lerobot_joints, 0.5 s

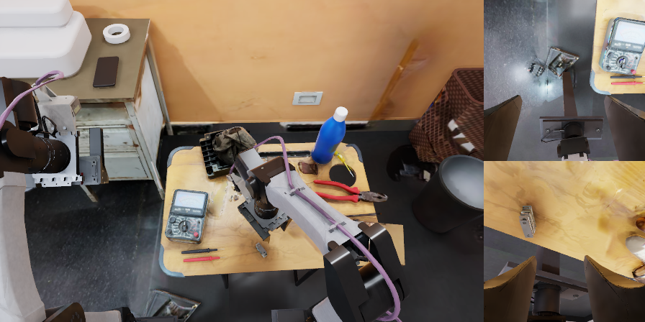R joints 27 94 67 -65 1 -8, 216 -128 79, -3 -3 -100, 56 -83 0, 50. L joints 10 87 111 -88 6 9, 278 267 304, 46 -3 -89, -1 -100 3, 87. Camera -7 -30 847, 49 -3 -87, -5 -100 1
{"right_j1.pos": 27.0, "right_j2.pos": 93.8, "right_j3.pos": 66.6, "right_j4.pos": -64.8, "right_j5.pos": 0.7, "right_j6.pos": -7.6, "right_grip.pos": 57, "left_j1.pos": 10.4, "left_j2.pos": 86.7, "left_j3.pos": 111.0, "left_j4.pos": -87.8, "left_j5.pos": 6.1, "left_j6.pos": 8.8, "left_grip.pos": 100}

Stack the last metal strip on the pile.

{"right_j1.pos": 26.8, "right_j2.pos": 92.0, "right_j3.pos": 67.8, "right_j4.pos": -65.6, "right_j5.pos": 0.7, "right_j6.pos": -8.0, "right_grip.pos": 57, "left_j1.pos": 10.4, "left_j2.pos": 86.7, "left_j3.pos": 111.0, "left_j4.pos": -87.8, "left_j5.pos": 6.1, "left_j6.pos": 8.8, "left_grip.pos": 100}
